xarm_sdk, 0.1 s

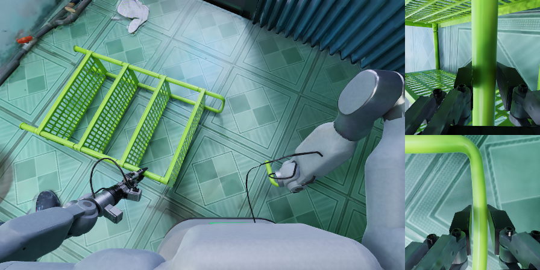R 189 -304 102, -7 -33 -94, -98 -15 12, 17. L 246 342 194, 55 -48 -68, -66 24 -71, 22. Camera 159 103 1103, 26 0 -97, -1 -100 0
right.set_servo_cartesian([189.0, -303.8, 102.0, 172.5, -18.3, -79.0])
right.set_gripper_position(143)
left.set_servo_cartesian([246.5, 342.2, 194.3, -134.1, -10.4, -120.8])
left.set_gripper_position(187)

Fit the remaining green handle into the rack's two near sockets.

right.set_servo_cartesian([177.7, -276.6, 114.2, 170.0, -12.1, -74.5])
right.set_gripper_position(0)
left.set_servo_cartesian([231.7, 331.3, 196.6, -133.9, -11.0, -120.4])
left.set_gripper_position(0)
